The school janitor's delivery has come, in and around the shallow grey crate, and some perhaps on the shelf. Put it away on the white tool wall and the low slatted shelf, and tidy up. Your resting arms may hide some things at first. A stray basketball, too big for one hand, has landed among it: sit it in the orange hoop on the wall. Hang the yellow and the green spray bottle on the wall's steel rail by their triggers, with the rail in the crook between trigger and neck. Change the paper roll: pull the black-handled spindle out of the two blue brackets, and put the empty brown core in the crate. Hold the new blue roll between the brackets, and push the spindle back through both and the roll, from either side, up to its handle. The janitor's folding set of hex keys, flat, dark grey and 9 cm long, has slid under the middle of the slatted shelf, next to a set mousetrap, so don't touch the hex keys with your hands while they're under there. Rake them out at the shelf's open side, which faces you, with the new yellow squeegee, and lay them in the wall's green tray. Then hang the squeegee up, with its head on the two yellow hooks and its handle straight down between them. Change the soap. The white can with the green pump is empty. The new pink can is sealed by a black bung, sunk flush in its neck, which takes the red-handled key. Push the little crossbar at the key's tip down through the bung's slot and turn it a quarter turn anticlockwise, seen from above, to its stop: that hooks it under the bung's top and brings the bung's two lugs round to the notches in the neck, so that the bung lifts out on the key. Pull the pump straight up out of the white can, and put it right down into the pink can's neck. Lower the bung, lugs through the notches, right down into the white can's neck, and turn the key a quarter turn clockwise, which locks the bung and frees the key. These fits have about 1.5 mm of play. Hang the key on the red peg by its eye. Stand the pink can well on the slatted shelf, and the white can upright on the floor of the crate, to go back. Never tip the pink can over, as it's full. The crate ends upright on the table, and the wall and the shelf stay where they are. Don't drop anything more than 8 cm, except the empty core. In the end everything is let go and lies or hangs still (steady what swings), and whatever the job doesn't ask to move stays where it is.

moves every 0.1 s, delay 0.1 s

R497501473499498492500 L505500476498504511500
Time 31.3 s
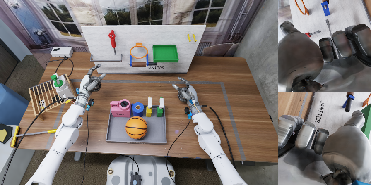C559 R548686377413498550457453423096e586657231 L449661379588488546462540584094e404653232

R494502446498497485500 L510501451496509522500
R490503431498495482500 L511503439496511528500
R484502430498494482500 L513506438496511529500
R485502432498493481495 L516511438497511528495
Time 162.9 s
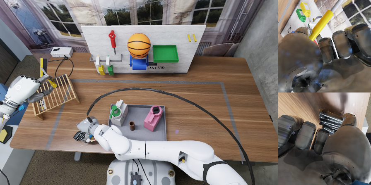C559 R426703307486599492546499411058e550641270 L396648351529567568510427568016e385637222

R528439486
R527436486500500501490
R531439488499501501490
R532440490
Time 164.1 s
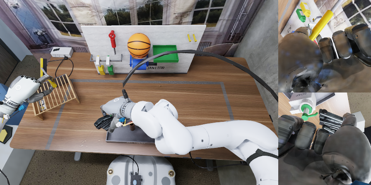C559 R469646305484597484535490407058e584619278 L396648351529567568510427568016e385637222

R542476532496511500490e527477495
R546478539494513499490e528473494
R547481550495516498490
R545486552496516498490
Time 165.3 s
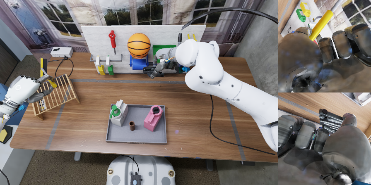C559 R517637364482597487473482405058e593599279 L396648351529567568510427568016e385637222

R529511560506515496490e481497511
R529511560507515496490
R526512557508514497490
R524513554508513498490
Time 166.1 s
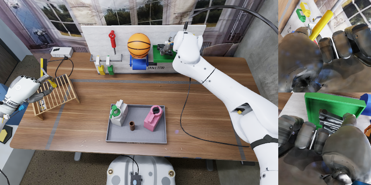C559 R532644402487599511446502416058e578603286 L396648351529567568510427568016e385637222

R504526503
R502525500
R501515499
R501506499
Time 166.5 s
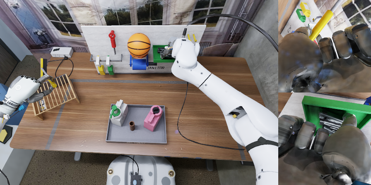C559 R533652402487599511445502416058e577607285 L396648351529567568510427568016e385637222

R501505499
R501504499
R501504499
R501504499
R501504499
R501504499
R501504499500501499515 L526497489502504499490
R501504499500501499515 L551494478504508497490
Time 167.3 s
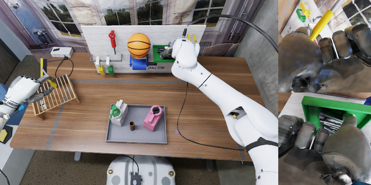C559 R533652403487599512445503416058e577607285 L399647350530566569510426567016e386639221

R502489497499500500512 L565495471504511496490
R502475494 L564496470504511496490
R503468492498500502500 L563494471504511496490
R502471489497500504500 L563494471504510496490e511511480
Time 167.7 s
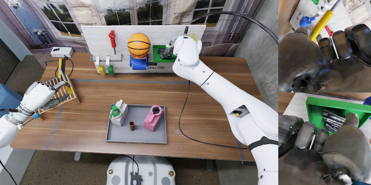C559 R534646400486599508445500416067e579604285 L424644338544560567516422560016e390644213

R499481479493500509500 L565494471504511496490e512511482
R498487472490500512500 L566496470504511496490
R497489468488500514500 L566495471504511496490
R496491465487500516500 L565493471504511496490
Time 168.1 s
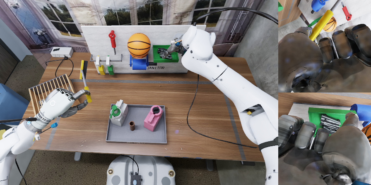C559 R533642391473596496447482417067e584601284 L446642328555555563520418553016e395649208

R496491462485500518494 L565492471504511496490
R496492459483501520494 L565493471504511496490
R496492458481503522495 L565493471504511495490
R496494457479503523500 L565491471504511495490
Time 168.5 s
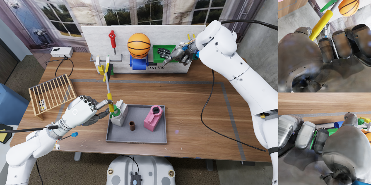C559 R530640373448581474456449426062e591602280 L471639317566548557523414546016e402654206

R496497459478504523500 L566490471504511495490
R497499461478505523500 L566489471505511495490
R497502464478505524494e516510485 L540492482503507497490
R496504466478506524494e516512484 L514494494501503498490e501501503
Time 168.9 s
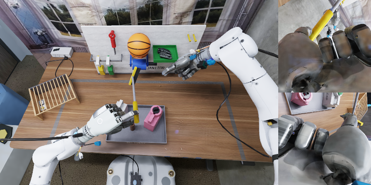C559 R526639355423546455478416450058e596607275 L495637305576542549525411538016e410659206

R499508472479507522494 L501497501
R495509472479506523500
R493512475478506524494
R491513478479506525495
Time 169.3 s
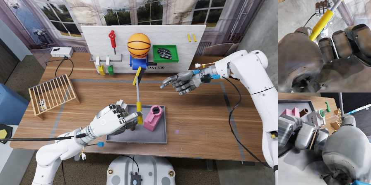C559 R522642341411497455512402482046e600617267 L497636305577541549524410537016e410659207

R488516482479506525493e499531481
R487518485480507525495e497530481
R482522492481506524494
R475522494482505525500
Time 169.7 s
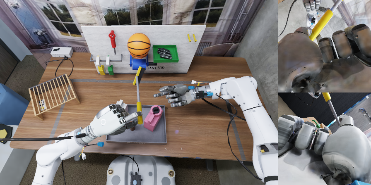C559 R516646335416458466544410504037e597629262 L497636305577541548524410537016e410659207

R465511499483504526500
R459503503485504525500e466526500
R474500503492502515500e481512502
R493506501497500502500
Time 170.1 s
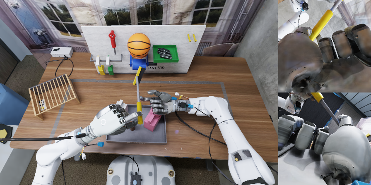C559 R501649334437424483574435518033e586642260 L497636305577541548524410537016e410659207

R502502502
R501498501
hold
hold
